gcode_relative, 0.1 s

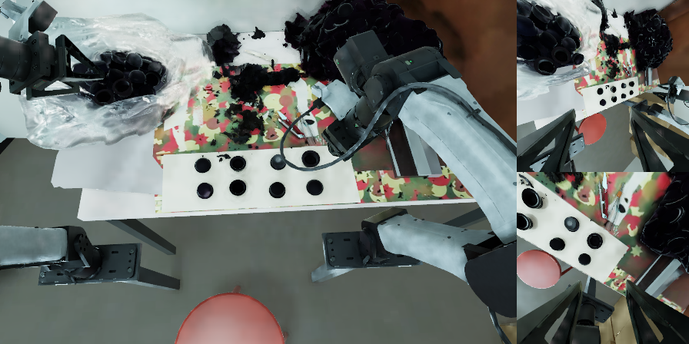R 191 -241 167, 17 5 -98, 58 -81 6, 60. L 270 231 288, 28 -55 -79, -10 -84 54, 75. Camera -103 -55 719, 39 -2 -92, -5 -100 0

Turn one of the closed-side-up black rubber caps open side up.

T1 G91 G1 X-3.4 Y2.7 Z-7.2 A-0.6 B0.7 C1.2 S59.7
T2 G91 G1 X-0.6 Y-4.6 Z-1.4 A-1.3 B0.3 C-0.2 S74.6
